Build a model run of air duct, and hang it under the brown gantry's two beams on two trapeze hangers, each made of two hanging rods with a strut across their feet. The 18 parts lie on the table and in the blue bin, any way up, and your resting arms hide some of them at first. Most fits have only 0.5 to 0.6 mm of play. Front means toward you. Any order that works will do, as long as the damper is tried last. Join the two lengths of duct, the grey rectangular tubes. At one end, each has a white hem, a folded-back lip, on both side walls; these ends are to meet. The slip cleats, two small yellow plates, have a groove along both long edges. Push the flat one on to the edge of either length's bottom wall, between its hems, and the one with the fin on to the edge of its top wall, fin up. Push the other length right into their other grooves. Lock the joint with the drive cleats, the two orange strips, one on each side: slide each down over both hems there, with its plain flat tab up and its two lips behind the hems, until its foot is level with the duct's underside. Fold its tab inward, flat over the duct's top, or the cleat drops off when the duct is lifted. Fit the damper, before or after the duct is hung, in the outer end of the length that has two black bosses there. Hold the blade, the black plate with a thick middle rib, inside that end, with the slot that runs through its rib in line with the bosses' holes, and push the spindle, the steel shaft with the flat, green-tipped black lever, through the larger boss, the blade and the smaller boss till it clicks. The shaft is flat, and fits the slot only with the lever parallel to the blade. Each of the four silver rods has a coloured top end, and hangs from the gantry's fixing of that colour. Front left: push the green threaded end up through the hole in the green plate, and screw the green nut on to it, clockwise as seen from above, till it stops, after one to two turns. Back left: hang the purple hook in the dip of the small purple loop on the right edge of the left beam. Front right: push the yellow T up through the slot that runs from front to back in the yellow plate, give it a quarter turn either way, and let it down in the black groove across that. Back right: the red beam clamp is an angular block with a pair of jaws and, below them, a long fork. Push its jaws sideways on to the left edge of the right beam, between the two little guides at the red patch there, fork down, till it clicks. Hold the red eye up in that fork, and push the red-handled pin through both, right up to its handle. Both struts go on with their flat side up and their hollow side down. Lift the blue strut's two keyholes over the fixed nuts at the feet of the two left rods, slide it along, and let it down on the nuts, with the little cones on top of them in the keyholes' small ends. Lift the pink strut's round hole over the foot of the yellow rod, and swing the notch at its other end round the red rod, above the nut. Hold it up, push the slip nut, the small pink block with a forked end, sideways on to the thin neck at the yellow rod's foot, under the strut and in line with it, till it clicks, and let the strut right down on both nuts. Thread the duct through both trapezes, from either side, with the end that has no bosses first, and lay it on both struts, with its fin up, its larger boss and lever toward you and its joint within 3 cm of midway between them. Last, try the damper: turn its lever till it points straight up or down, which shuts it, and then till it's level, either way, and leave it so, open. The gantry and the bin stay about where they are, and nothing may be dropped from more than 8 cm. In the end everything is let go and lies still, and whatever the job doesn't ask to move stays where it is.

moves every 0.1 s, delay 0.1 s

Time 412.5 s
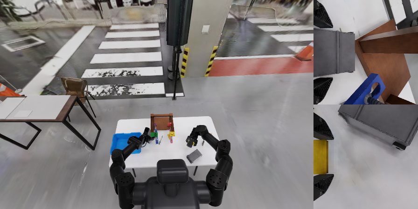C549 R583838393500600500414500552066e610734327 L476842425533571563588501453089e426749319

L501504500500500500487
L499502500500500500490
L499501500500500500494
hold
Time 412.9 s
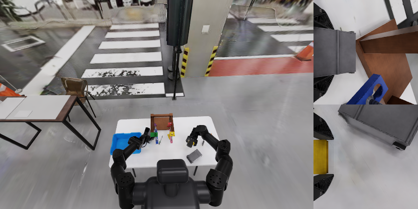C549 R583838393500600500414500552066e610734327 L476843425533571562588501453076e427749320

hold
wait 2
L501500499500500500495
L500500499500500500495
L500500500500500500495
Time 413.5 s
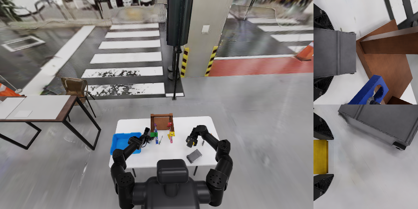C549 R583838393500600500414500552066e610734327 L476843425533571563588501453074e427749320

hold
hold
hold
L500500500500500500460
L500500500500500500460
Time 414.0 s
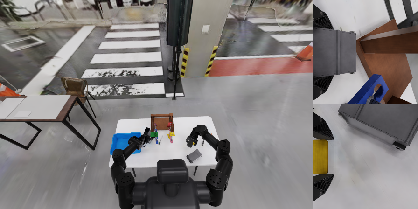C549 R583838393500600500414500552066e610734327 L476843425533571563588501453072e427749320

L500500500500500500460
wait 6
L500498496
L500496492
L501493482
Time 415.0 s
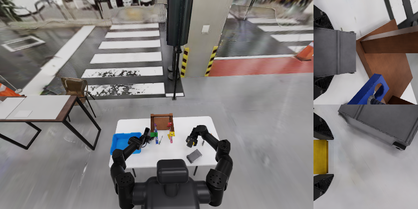C549 R583838393500600500414500552066e610734327 L476843424533571563588501453072e425749319

L504490474500502499490
L507491467500506499490
L510493464500509499490
L509497469500508500490
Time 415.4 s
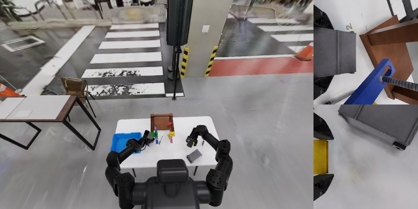C549 R583838393500600500414500552066e610734327 L477840413536571561586501449072e416747314

L510498469500509500490
L511497466500511499490
L510498463500512499490
L511498463500513500490
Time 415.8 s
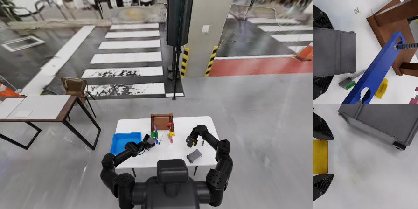C549 R583838393500600500414500552066e610734327 L480840400544571555578501437072e409745308

L513498463500514500490
L512498468500513499490e490499488
L512498469500514499490e491499489
L512497467500515499490
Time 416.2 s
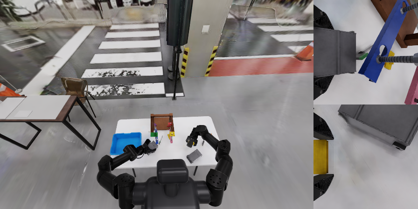C549 R583838393500600500414500552066e610734327 L485840384555571544562501421072e404743304

L510497476500511499490
L511498476500513500490
L513496472501518500490
L514496472500519500490
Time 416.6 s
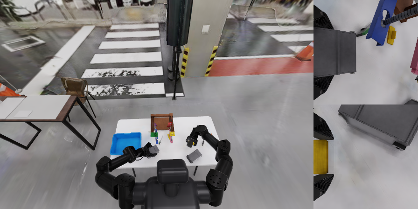C549 R583838393500600500414500552066e610734327 L489839373563571531543501410072e403742303

L514497476500519500490
L515496483501519499490
L515497486500519499490
L513498491500518500490
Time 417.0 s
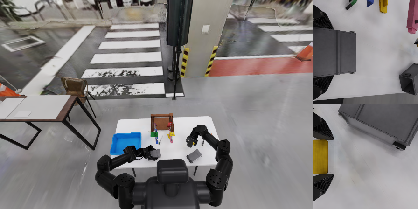C549 R583838393500600500414500552066e610734327 L494839364569571514520500402072e404741305

L514497495501518500490
L513497500501519500490
L513498504501519500490e523509517
L511500510501516500490e525510516
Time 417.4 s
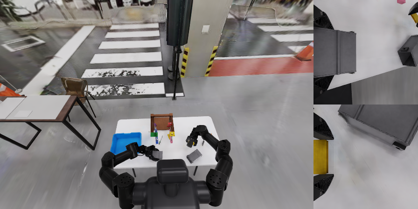C549 R583838393500600500414500552066e610734327 L500838361570571494491500400072e409743311

L509502511500511499490
L504502509501506500490
L501504507
L502505503500501500490
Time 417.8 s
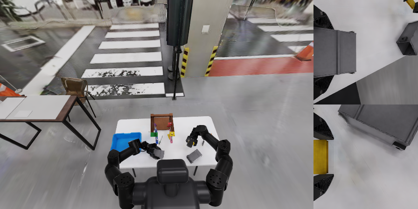C549 R583838393500600500414500552066e610734327 L502839364569571485477501403072e417746316

L503506501500502499490
L502505501
L500506501
L501506500
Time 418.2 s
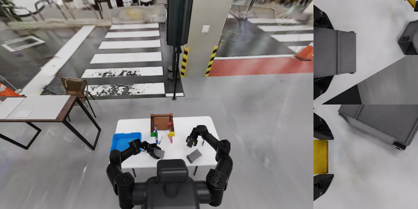C549 R583838393500600500414500552066e610734327 L503841365569571484476501403072e420747317

L501503500
hold
hold
L502499500
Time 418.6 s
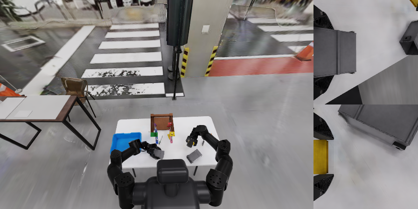C549 R583838393500600500414500552066e610733327 L503843365569571484476501403072e421748317

L502499500
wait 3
R498499501501497500490
R496498502501495500490
R490497502503489501490
R486496503504485501490
R481496501504482501490
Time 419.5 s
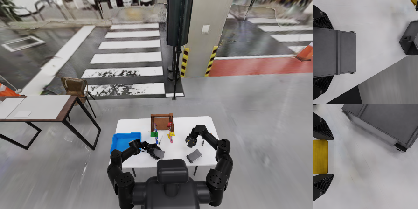C549 R581837394499600504409498542066e610733328 L503843365569571484476501403072e421748317

R478496501504481501490
R474496498504480501490
R473497497504481501490
R472498494503481501490
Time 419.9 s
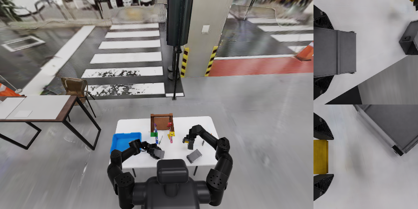C549 R571835394496599510401495513066e609730329 L503842365569571484476501403072e421748317

R472498492503480501490
R472498491502480501490
R472499489502480501490
R472500487502480501490
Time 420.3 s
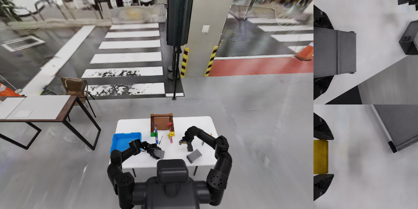C549 R561834390491599512401493485066e607729331 L503842365569571484476501403072e421748317

R472501484501480501490
R472502483501480500490
R472502483501480500490
R473503481500480500490
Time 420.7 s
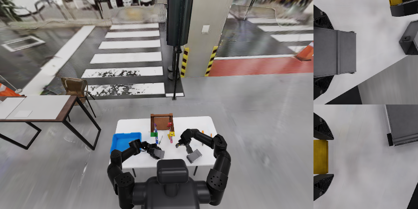C549 R552835385488599512408493461066e605729333 L503842365569571484476501403072e421748317

R474503481500480499490
R474505480500480499490e487505505
R474505479499480499490e485506505
R474507478499481498490
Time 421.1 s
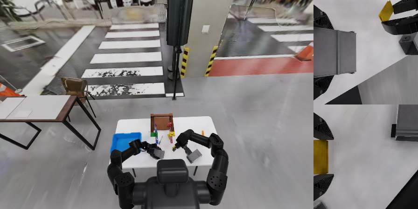C549 R542836378486599508423495437066e601729335 L503842365569571484476501403072e421748317

R475507478499480497490
R476508478499480497490
R478508480499481497490
R479509480499481496490
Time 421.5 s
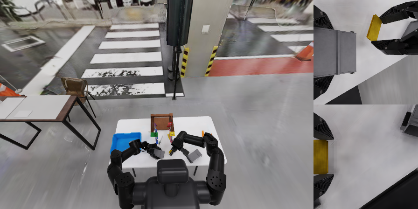C549 R532839370488599504443496418066e593730338 L503842365569571484476501403072e421748317

R482509483500483495490
R487506488500488497490
R490506491499491497490
R492505494500492497490
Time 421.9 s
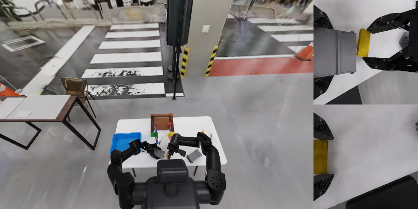C549 R525842364492600501461498408066e585730340 L503842365569571484476501403072e421748317

R491505494500492498490
R495504495500494498490
R494504495500495498490
R497503498500497498490
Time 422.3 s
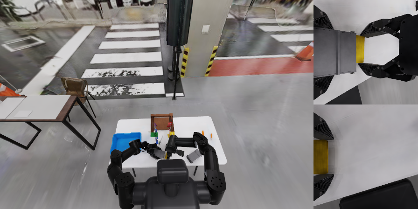C549 R522844361495600501470499405066e579730341 L503842365569571484476501403072e421748317

R498503498500497498490
R497503499500496498490
R495503497500496498490
R497502499e496507498
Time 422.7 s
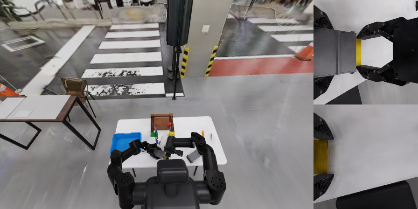C549 R520845360497600501475500403066e576731341 L503842365569571484476501403072e421748317

Re500506497
R499501497
hold
hold
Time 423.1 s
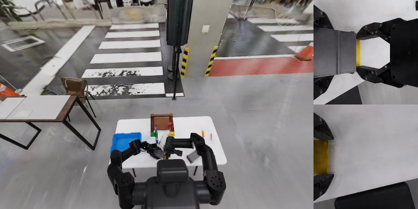C549 R520845360498600501476500403066e575732340 L503842365569571484476501403072e421748317

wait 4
R500502501
R499503502
R498503502499500499490
R497503501
R498502501
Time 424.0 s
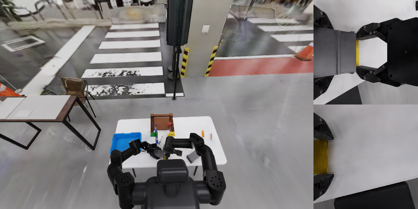C549 R519846360499600500475499403066e574732340 L503842365569571484476501403072e421748317

hold
hold
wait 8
R498501501
R497500501
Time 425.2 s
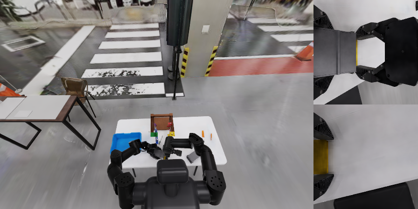C549 R519847361499600500476500403066e572732340 L503842365569571484476501403072e421748317

R495500501
R495500501501500499490
R494500501
R494500500
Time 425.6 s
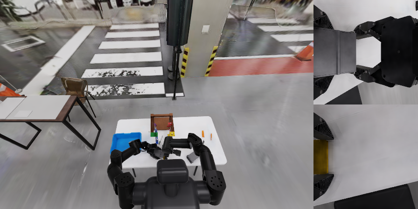C549 R517847361500600501476501403066e570733340 L503843365569571484476501403072e421748317

R494499501
R493499501
R493499502e497505498
R493499502e497505497
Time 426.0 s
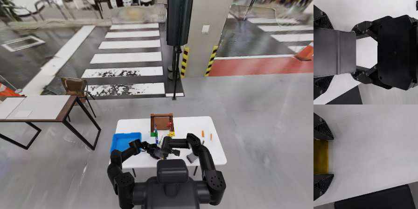C549 R515847362500600501476501403066e568733340 L503843365569571484476501403072e421748317

R495500500
hold
hold
hold
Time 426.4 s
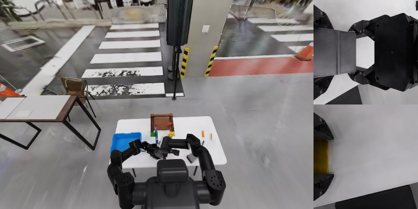C549 R514847362500600501476501403066e567734340 L503843365569571484476501403072e421748317

R499499500500500501514
R499499500500500501508
R499500500500500500506
hold
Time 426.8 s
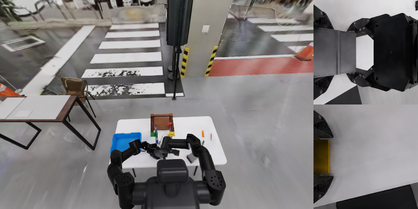C549 R514847362499600501476501403073e568734340 L503842365569570484476501403072e421748317

hold
hold
hold
R503496500
R505492499
